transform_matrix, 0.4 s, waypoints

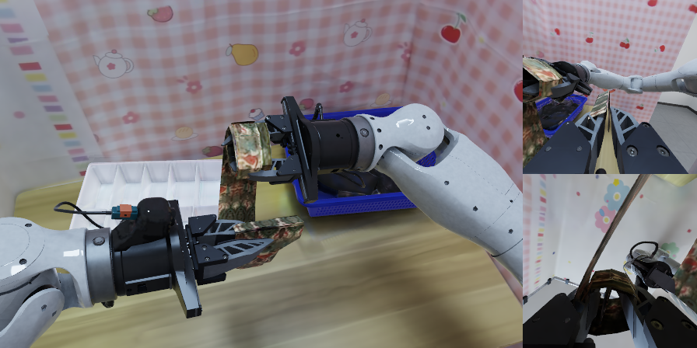R 440 -17 419, 1 99 17, -94 7 -34, 26. L 327 -17 384, 0 -99 -17, -99 -2 14, 4. Camera 96 47 800, 61 -17 -78, -27 -96 0
right matrix: 0.350 -0.937 0.008 0.440 0.158 0.067 0.985 -0.017 -0.923 -0.344 0.172 0.419; gripper: 0.026
left matrix: 0.139 -0.990 -0.003 0.327 -0.171 -0.021 -0.985 -0.017 0.975 0.137 -0.172 0.384; gripper: 0.004

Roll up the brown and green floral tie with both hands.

right matrix: 0.348 -0.938 0.002 0.439 0.167 0.064 0.984 -0.016 -0.923 -0.342 0.178 0.408; gripper: 0.027
left matrix: 0.127 -0.992 -0.003 0.334 -0.169 -0.018 -0.985 -0.030 0.977 0.126 -0.170 0.452; gripper: 0.000
